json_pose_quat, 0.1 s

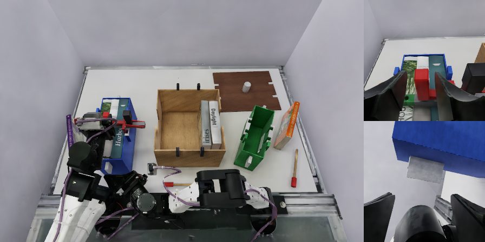R 78 260 133, 76 66 0, 18 -20 -96, 75. L 255 287 282, 100 1 9, 1 -100 -3, 41. Camera -162 15 944, 51 -1 -86, -1 -100 0
{"right": {"position": [0.078, 0.260, 0.133], "rotation": [0.598, -0.677, 0.203, -0.379], "gripper": 0.075}, "left": {"position": [0.255, 0.287, 0.282], "rotation": [0.017, -0.674, 0.008, -0.738], "gripper": 0.041}}

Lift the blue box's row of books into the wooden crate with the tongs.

{"right": {"position": [0.094, 0.272, 0.133], "rotation": [0.592, -0.680, 0.207, -0.379], "gripper": 0.076}, "left": {"position": [0.261, 0.286, 0.265], "rotation": [0.010, -0.673, 0.002, -0.740]}}
